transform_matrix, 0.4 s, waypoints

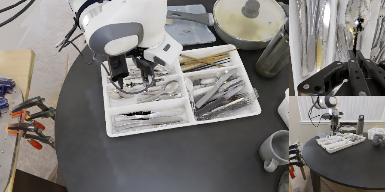R 536 137 117, -1 -1 -100, -15 99 -1, 8. Camera 517 -243 766, 1 45 -89, 100 -6 -2
matrix: -0.989 -0.150 -0.008 0.536 -0.150 0.989 -0.014 0.137 0.010 -0.013 -1.000 0.117; gripper: 0.008

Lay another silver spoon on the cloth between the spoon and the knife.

matrix: -0.993 -0.117 -0.001 0.508 -0.117 0.993 0.004 0.159 0.001 0.004 -1.000 0.168; gripper: 0.000
